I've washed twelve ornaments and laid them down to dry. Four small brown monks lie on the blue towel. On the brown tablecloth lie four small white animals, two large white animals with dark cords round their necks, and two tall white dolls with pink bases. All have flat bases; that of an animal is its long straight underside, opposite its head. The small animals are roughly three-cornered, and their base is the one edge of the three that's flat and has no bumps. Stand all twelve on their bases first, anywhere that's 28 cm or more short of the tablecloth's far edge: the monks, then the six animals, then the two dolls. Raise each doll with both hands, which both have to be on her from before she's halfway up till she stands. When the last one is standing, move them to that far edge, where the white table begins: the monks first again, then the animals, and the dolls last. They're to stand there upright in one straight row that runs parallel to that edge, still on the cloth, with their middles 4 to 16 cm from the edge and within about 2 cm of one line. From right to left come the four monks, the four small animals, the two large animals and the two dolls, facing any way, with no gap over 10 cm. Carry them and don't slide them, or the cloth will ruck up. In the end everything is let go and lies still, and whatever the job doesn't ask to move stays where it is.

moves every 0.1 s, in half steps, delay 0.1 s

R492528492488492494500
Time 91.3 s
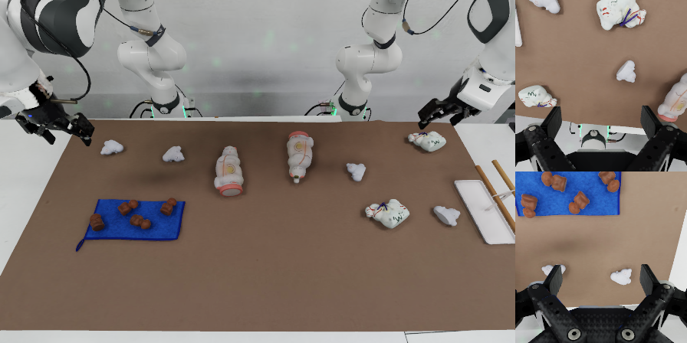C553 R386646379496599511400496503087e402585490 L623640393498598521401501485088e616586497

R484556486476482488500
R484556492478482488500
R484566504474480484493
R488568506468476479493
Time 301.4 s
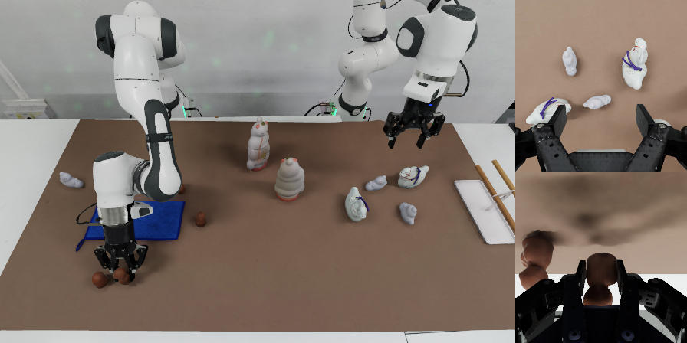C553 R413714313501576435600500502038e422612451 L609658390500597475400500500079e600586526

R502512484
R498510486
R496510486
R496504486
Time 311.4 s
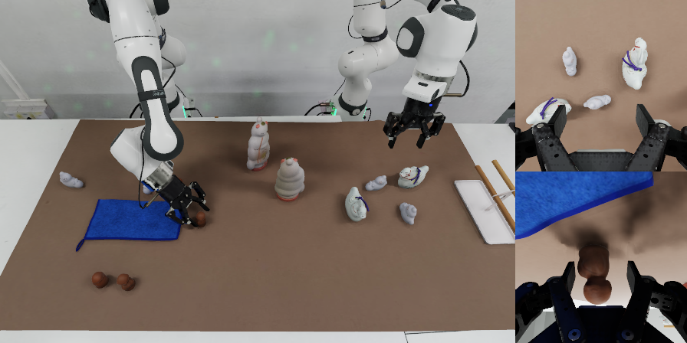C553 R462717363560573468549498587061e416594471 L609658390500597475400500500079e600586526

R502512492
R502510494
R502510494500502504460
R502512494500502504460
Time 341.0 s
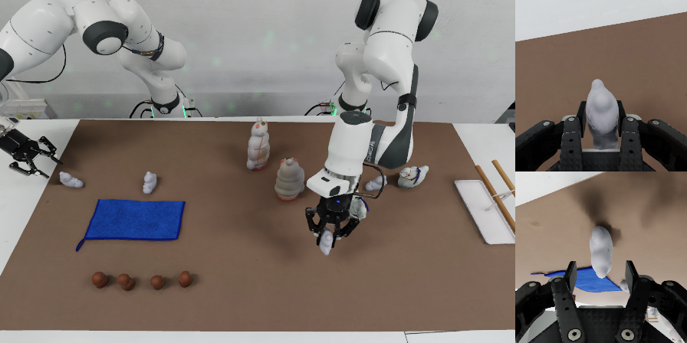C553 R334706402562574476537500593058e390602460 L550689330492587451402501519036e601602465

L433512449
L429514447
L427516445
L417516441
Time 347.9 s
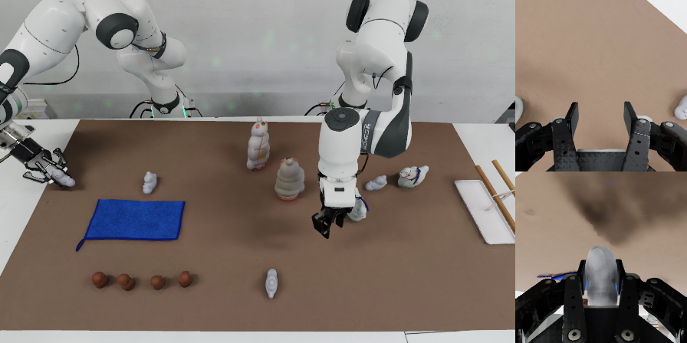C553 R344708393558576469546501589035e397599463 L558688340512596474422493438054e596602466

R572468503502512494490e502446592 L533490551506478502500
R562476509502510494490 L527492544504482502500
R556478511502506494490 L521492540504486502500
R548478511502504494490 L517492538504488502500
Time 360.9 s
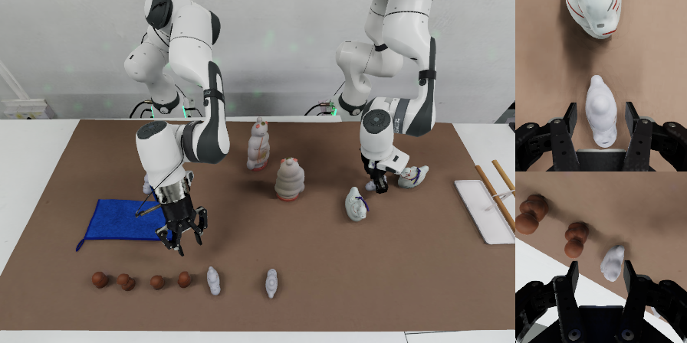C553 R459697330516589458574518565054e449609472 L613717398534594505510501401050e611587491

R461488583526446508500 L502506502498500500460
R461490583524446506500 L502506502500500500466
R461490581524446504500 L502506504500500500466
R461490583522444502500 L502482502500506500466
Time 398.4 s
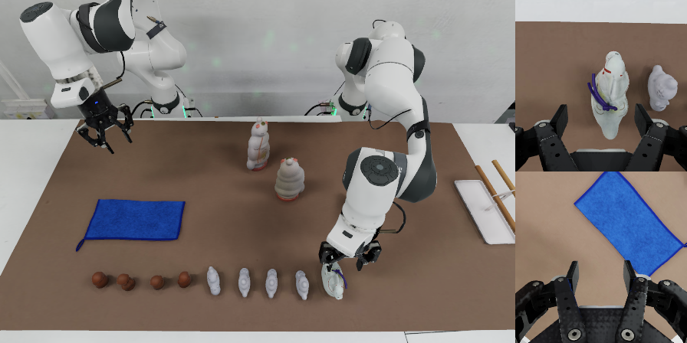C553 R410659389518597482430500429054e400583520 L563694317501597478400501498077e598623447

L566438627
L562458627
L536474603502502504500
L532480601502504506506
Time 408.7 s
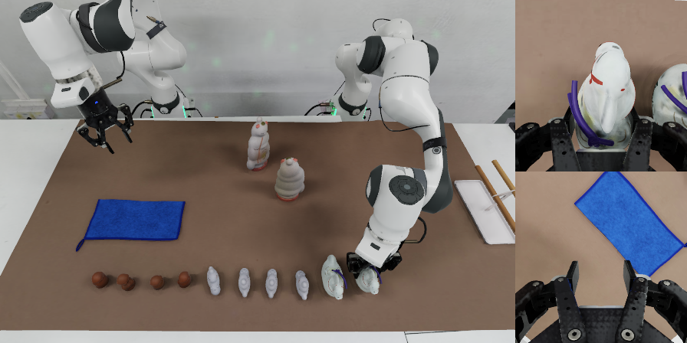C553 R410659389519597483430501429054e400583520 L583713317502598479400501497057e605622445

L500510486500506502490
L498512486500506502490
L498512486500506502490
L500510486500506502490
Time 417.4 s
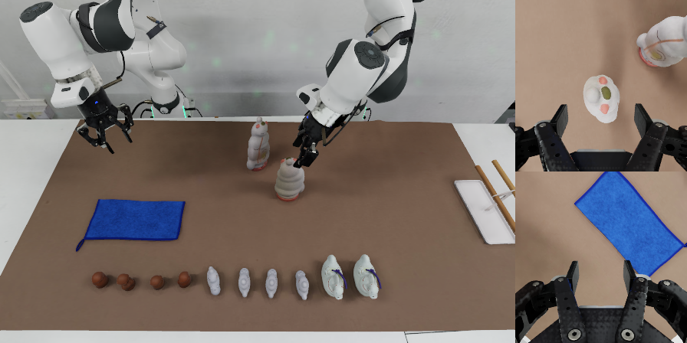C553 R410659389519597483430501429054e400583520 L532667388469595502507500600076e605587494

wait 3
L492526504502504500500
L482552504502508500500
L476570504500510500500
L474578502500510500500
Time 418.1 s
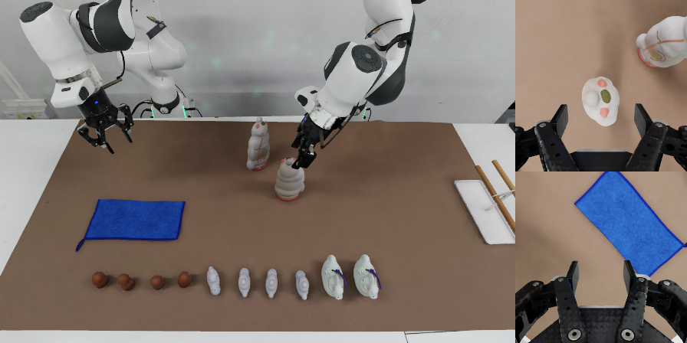C553 R410659389519597483430501429054e400583520 L531669388470595503508499600076e605587492

L480570504498508502500
L488556504498508502500
L496542504496506500500
L498532504496506500500
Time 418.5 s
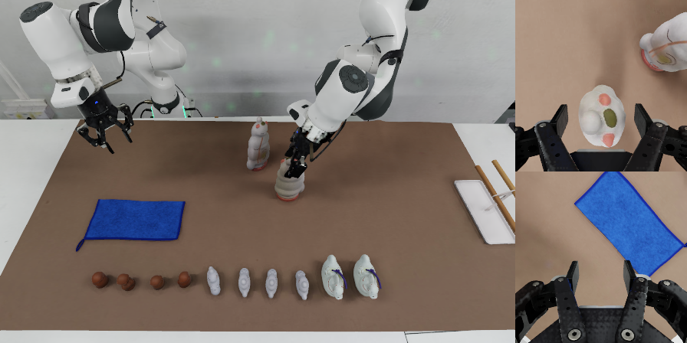C553 R410659389519597483430501429054e400583520 L527679388469595505509498600076e604589487

L500518506496506500500
L502510506496506500500
L504506504496506500500
L504506504496504500500
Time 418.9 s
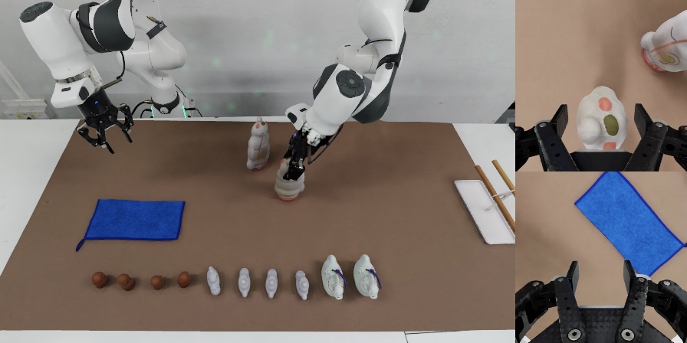C553 R410659389519597483430501429054e400583520 L527682388470595505510498599076e604589486

L504506504496504502460
L504506504496504502460
L504506504496504502460
L504502506498502500460
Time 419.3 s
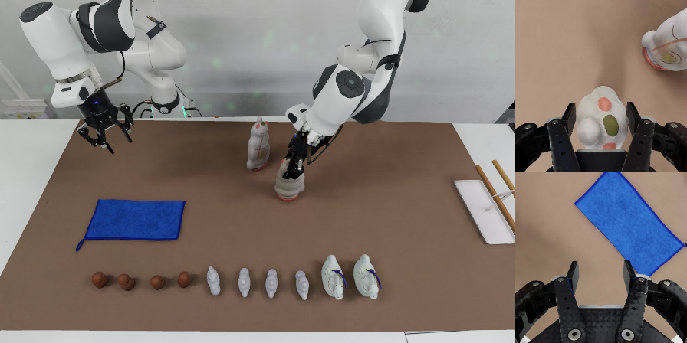C553 R410659389519597483430501429054e400583520 L527682388470595505511499599059e604589486

L504502504498502500460
L504502504498500500460
L504480504498494500460
L504458502500486500490
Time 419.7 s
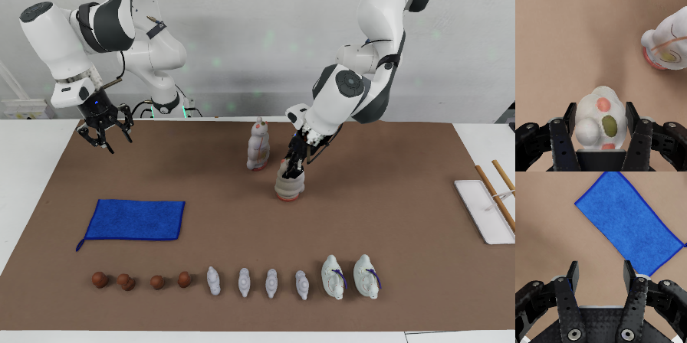C553 R410659389519597483430501429054e400583520 L527682388470595504512499599058e604589487

L518426490500470502490
L532396479500454502490
L551396465500448502490
L563408457500450502490
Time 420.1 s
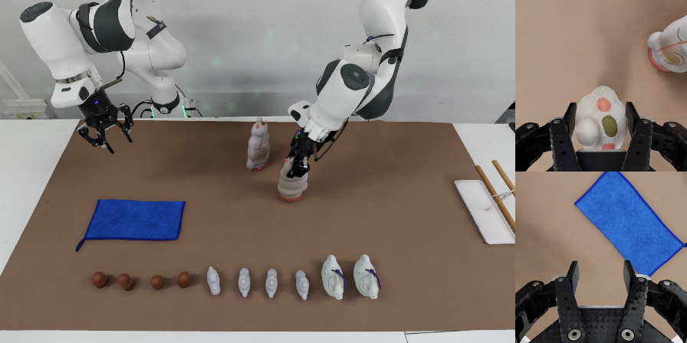C553 R410659389519597483430501429054e400583520 L530677386470595499500501600058e605588489

L569426453502454502490
L573448449504456502490
L575462445506456502490
L573470443504456502490
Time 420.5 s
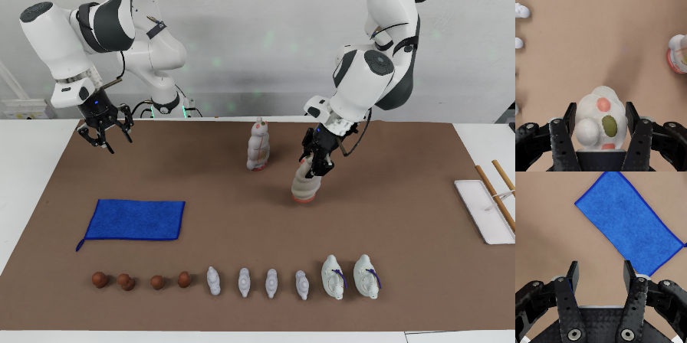C553 R410659389519597483430501429054e400583520 L541670379470595492479501598058e606587493

L573472439502456500490
L571474433502456500490
L569478431502456500490
L569480429500456500490
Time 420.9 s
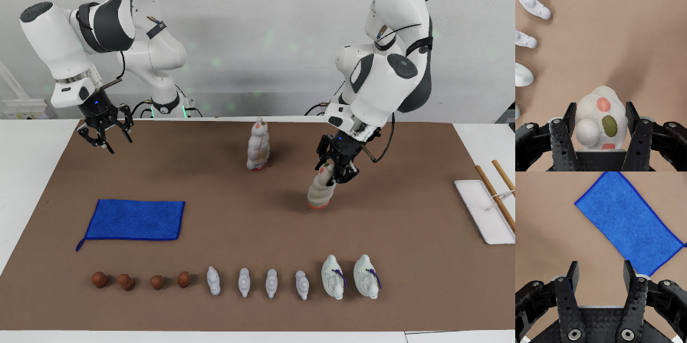C553 R410659389519597483430501429054e400583520 L553670372472595488460500592058e608587492

L571482423500456500490
L569484423500458502490
L571484421502458502490
L571484419502456502490
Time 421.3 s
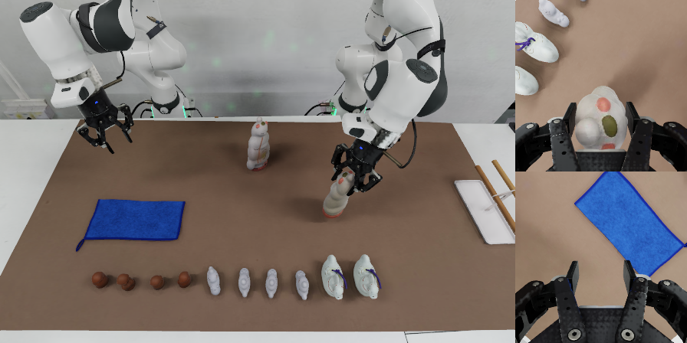C553 R410659389519597483430501429054e400583520 L564671363475595482443501582058e610588490

L571484419502456500490
L571482419500456500490
L571482419500456502490
L571482419500456502490
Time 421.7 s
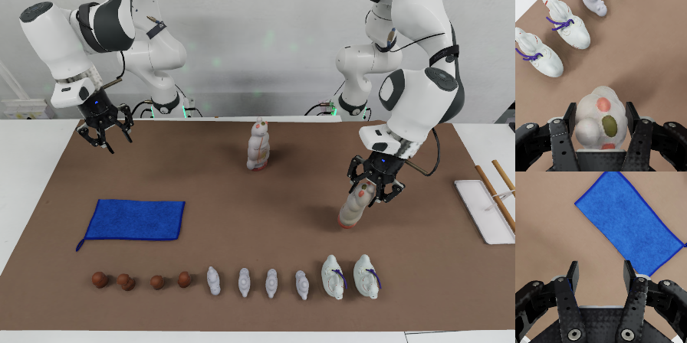C553 R410659389519597483430501429054e400583520 L576672355479595478428500569058e611589485

L573484419500456502490
L575484417500456500490
L575484417500458500490
L575484415500456502490
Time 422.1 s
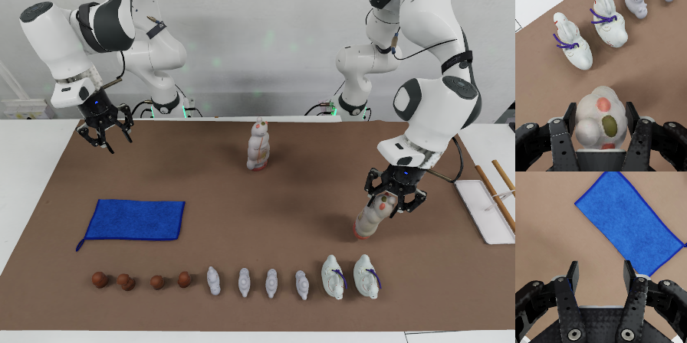C553 R410659389519597483430501429054e400583520 L587672346484595474416500554058e613591480

L575486415500456502490
L575486415500456502490
L572488409500456500490
L566488405500456500490
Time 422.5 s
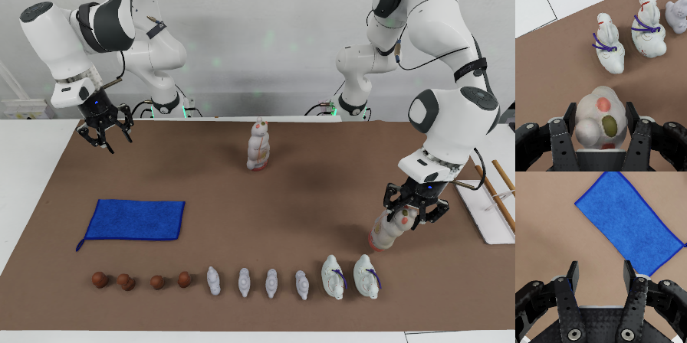C553 R410659389519597483430501429054e400583520 L599673337489595472407500537058e615594474

L562488403500456502490
L542494397500456502490
L528498390502454500490
L514500390502456500490
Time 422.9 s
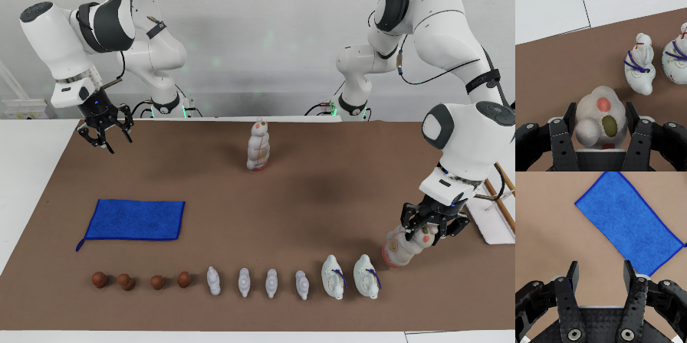C553 R410659389519597483430501429054e400583520 L607674325494595469402500518058e616600465

L503496412502466500490
L503500422500476500490
L509504434500482500490
L513504442500486500490
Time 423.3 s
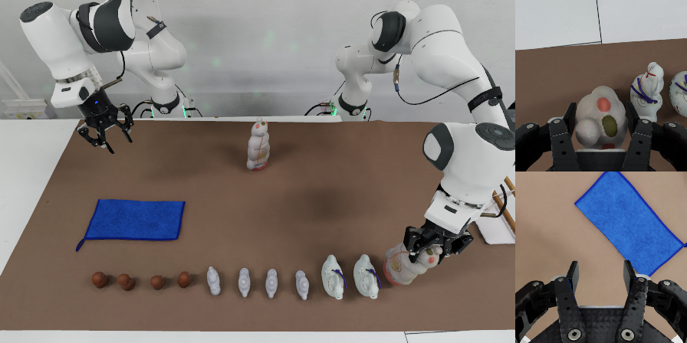C553 R410659389519597483430501429054e400583520 L607677314498595469400500506058e614609454

L515500454502486498490
L513502466502488498490
L512502476500488498490
L510502484500490498490
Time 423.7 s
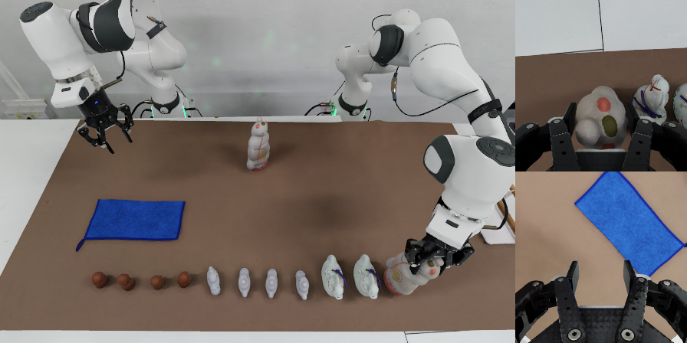C553 R410659389519597483430501429054e400583520 L607681309498595469400500504058e614615449

L512500488500490498490
L512500488500490500490
L512504488500490500490
L512510488500490500490
L512510488500490500490
L512510488500490500490
L512510488500490500490
L512510488500490500490
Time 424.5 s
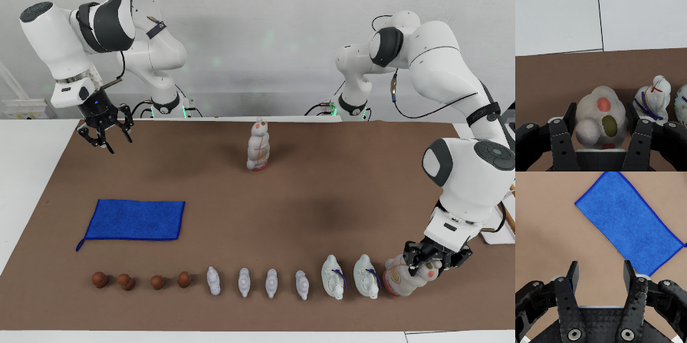C553 R410659389519597483430501429054e400583520 L607682309498595470400500504058e614616449

L512510488500492498490
L512510490500494498490
L510510492
L508510496
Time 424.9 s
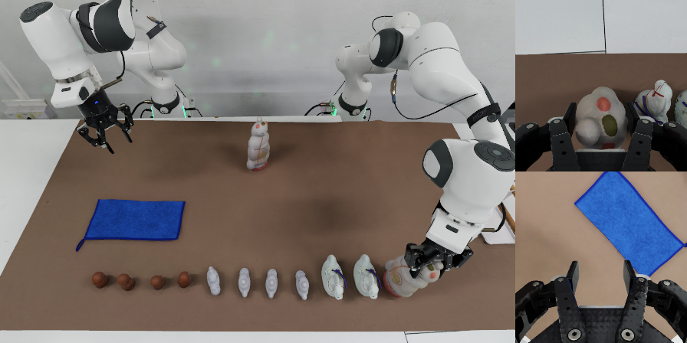C553 R410659389519597483430501429054e400583520 L607682308499595469400499500058e614617448

L508510498
L508510500
L508510500
L506510500
L506510502
L506506502502500498519
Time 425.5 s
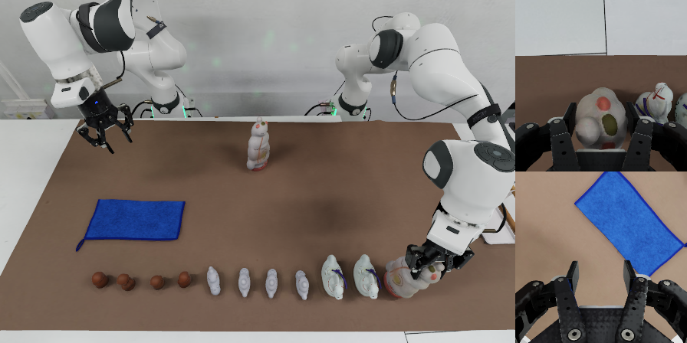C553 R410659389519597483430501429054e400583520 L608682307500595469400499500058e614617448

L506500502502500498519
L506498502502500498519
L504496502502500500514
L498470508
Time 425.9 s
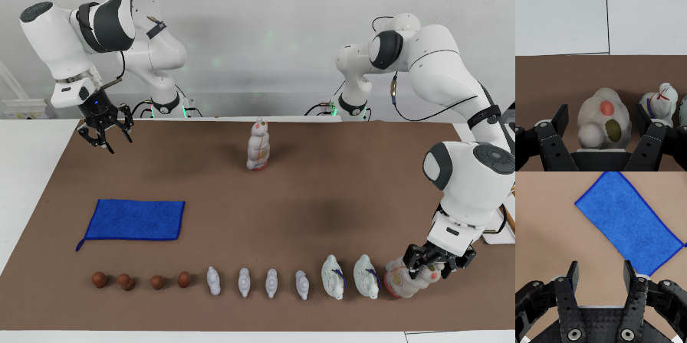C553 R410659389519597483430501429054e400583520 L609683307501595469400501499076e614618447

L496446512
L492414526
L489388538504502502500
L465380571504510500500
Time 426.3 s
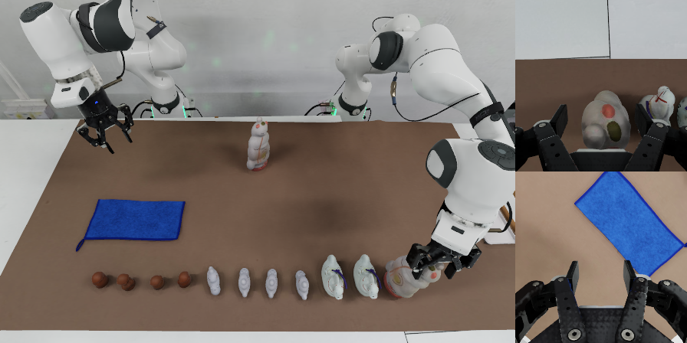C553 R410659389519597483430501429054e400583520 L609678306501595468400501499077e614617448

L438380601506516500500
L424406617506522500500
L424436625508524500500
L432458627508526500500
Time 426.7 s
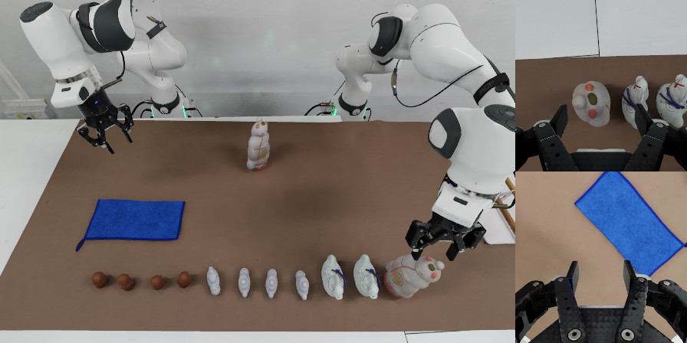C553 R410659389519597483430501429054e400583520 L602663313499595467400500503077e613610454

L450476607508522500500
L450482603506522500500
L444484603506522500500
L434482609504524502500
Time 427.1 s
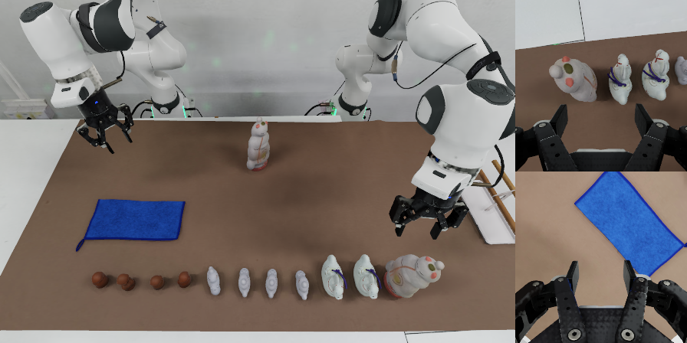C553 R410659389519597483430501429054e400583520 L595659324498595470401501511077e611602463

L442482597504522502500
L442482601502522502500
L440482605502524502500
L432484613504526504500
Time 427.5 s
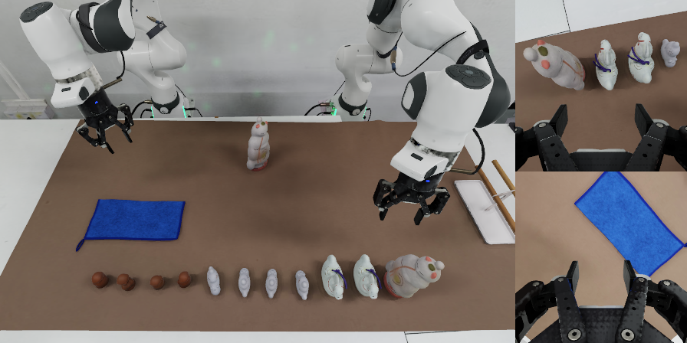C553 R410659389519597483430501429054e400583520 L587658333497596471402502518077e610596470

L442486601504522504500
L442488603502522504500
L440490605502522504500
L434492613502524504500
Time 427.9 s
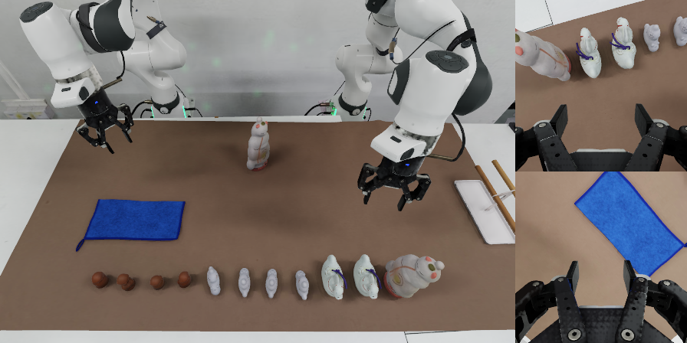C553 R410659389519597483430501429054e400583520 L579657342495596472403502526077e609592478

L444492599502522504500
L444492603502522504500
L444492605502522504500
L438494611502524504500
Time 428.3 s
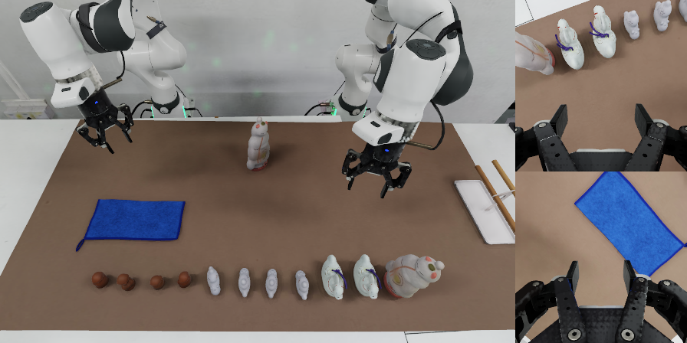C553 R410659389518597483430501429054e400583520 L571657352493596473406502533077e609589485

L448494599502520504500
L446494601502522504500
L444494605502522504500
L438494611500524504500
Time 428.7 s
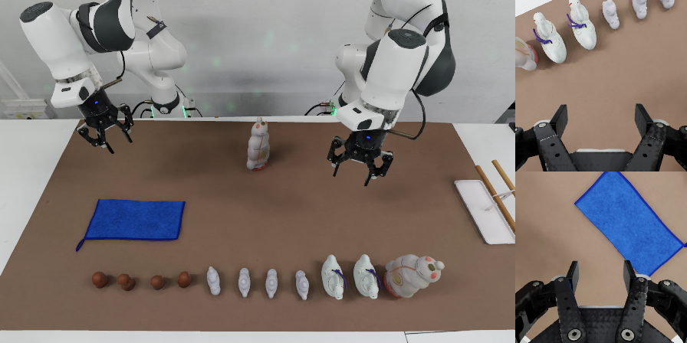C553 R410659389518597483430501429054e400583520 L563656361491596475408502540077e608587492

L450494599500520504500
L452494603500520504500
L450496605500522504500
L444496611500524504500
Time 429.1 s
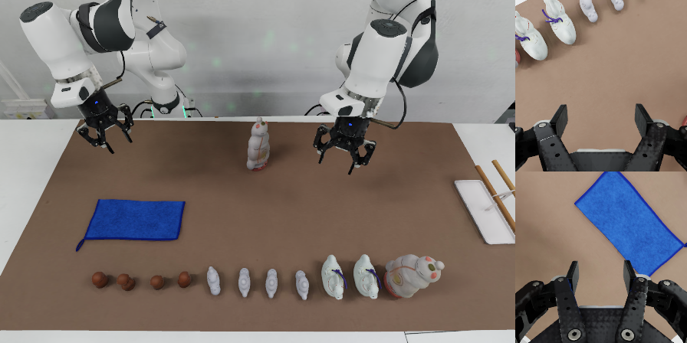C553 R410659389518597483430501429054e400583520 L555656371488596475412501547077e608586498

L454496597500520504500
L454496599500520502500
L452496603500522504500
L444498611500524504500
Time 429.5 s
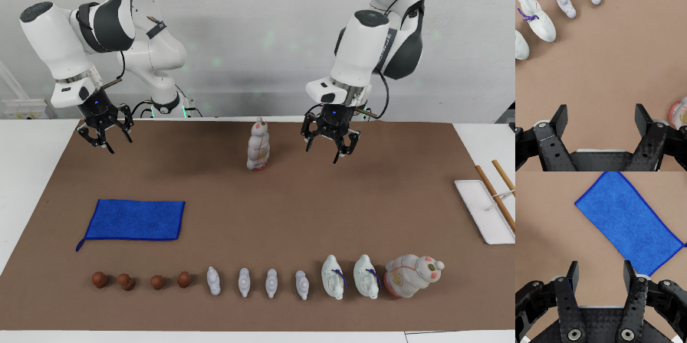C553 R410659389518597483430501429054e400583520 L547656380486596476415501553077e608585504

L456498597500520504500
L458500599500520502500
L456502601500522502500
L450504607500524504500
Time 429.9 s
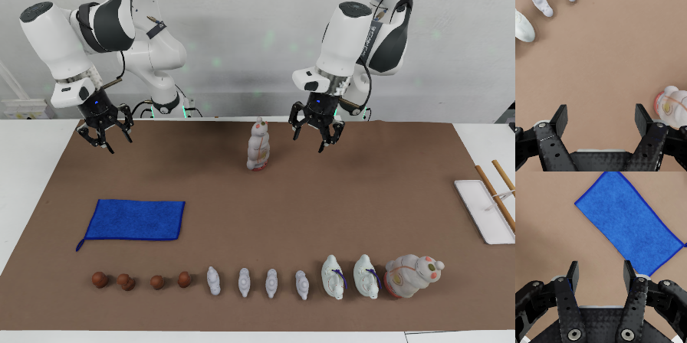C553 R410659389518597483430501429054e400583520 L539656390484596477419501559077e608584509

L460504595500520504500
L462506595498520504500
L460510599498520502500
L454514605498522502500
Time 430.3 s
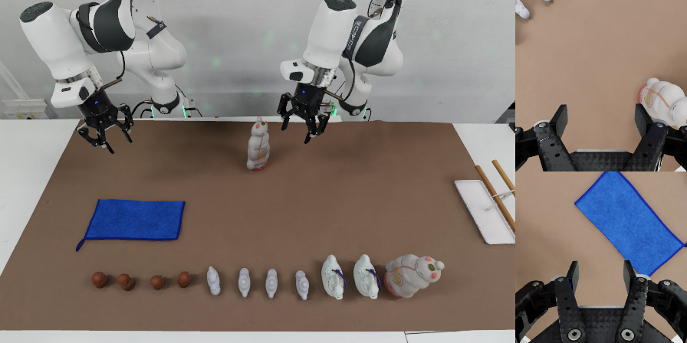C553 R410659389518597483430501429054e400583520 L531657399482596479424500565077e608584513

L464514593500520502500
L466518593500518504500
L464522593500518504500
L460526597498520504500
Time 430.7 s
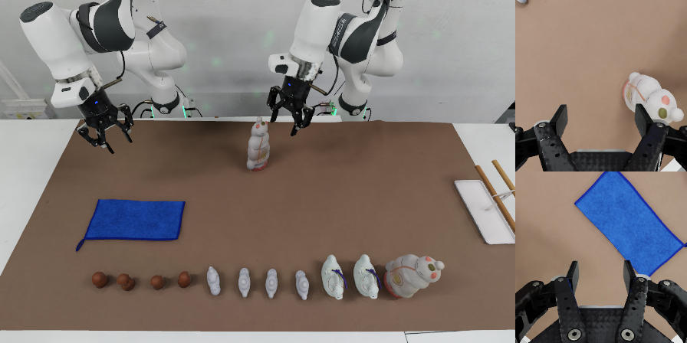C553 R410659389518597483430501429054e400583520 L522659409480596480429500571077e609584517

L470522590498518502500
L477520584498516502500
L485518576498514502500
L489516570500512502500
